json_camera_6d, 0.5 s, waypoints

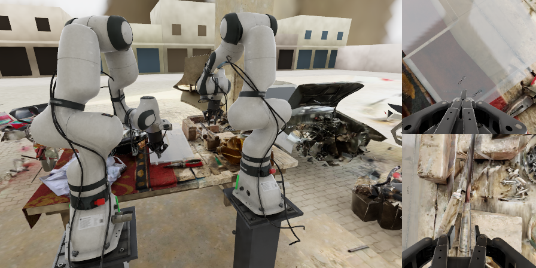R 70 -68 1395, -7 86 51, 94 -11 33, 40. L -234 123 1215, 6 85 53, 93 14 -33, 0. Camera 562, 0 -94 -34
{"right": {"position": [0.070, -0.068, 1.395], "rotation": [-0.342, -0.501, 0.795, 0.937, -0.115, 0.331], "gripper": 0.040}, "left": {"position": [-0.234, 0.123, 1.215], "rotation": [0.351, -0.512, 0.784, 0.934, 0.137, -0.329], "gripper": 0.000}}

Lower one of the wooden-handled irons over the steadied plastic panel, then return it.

{"right": {"position": [0.080, -0.052, 1.392], "rotation": [-0.314, -0.476, 0.822, 0.948, -0.111, 0.298], "gripper": 0.040}, "left": {"position": [-0.234, 0.137, 1.217], "rotation": [0.350, -0.506, 0.788, 0.934, 0.128, -0.332], "gripper": 0.000}}
